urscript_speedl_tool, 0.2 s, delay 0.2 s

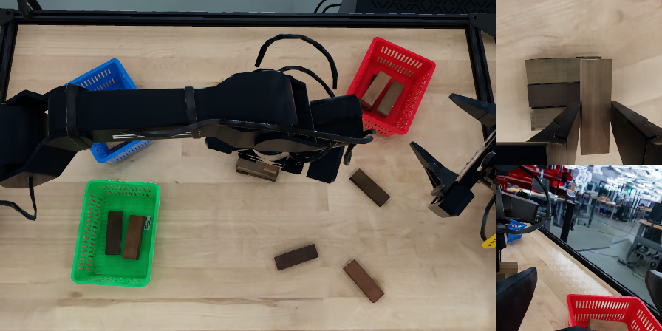R 270 534 219, -75 4 66, 64 -22 74, 80. L 59 636 211, 12 97 20, 95 -6 -30, 22. Camera 708, 3 96 29, 100 -3 0

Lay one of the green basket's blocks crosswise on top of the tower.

speedl(in_tool([0.000, 0.000, 0.000, 0.00, 0.00, 0.00]), a=5) # right
rq_move(0) # right
speedl(in_tool([0.004, -0.004, 0.003, 0.01, 0.01, -0.02]), a=5) # left
rq_move(220) # left
